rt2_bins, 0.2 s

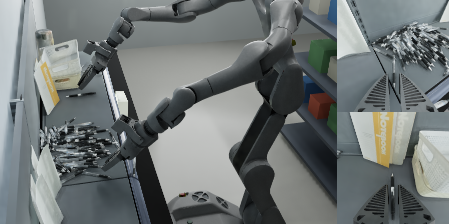R 639 -269 56, 62 3 -78, 4 -100 -1, 27. L 593 381 61, 59 -32 -74, -47 -88 0, 28. Base. Camera 688 1753 1069, -19 -84 -50, -97 22 0

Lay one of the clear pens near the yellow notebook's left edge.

0 112 129 149 128 129 129 195 128 127 128 128 128 128 190 128 128 128
